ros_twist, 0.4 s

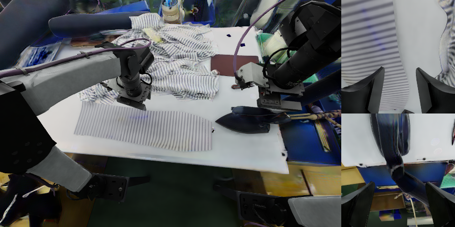R 319 -266 182, 5 5 -100, 100 -3 5, 83. L 328 173 74, 7 19 -98, 98 -19 4, 51. Camera 72 2 566, 40 11 -91, 11 -99 -7

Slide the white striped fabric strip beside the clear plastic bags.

right_twist: {linear: {x: 0.003, y: 0.008, z: -0.015}, angular: {x: -0.03, y: 0.04, z: 0.15}}
right_gripper: {position: 0.082}
left_twist: {linear: {x: 0.004, y: -0.018, z: -0.027}, angular: {x: -0.01, y: 0.02, z: 0.14}}
left_gripper: {position: 0.050}
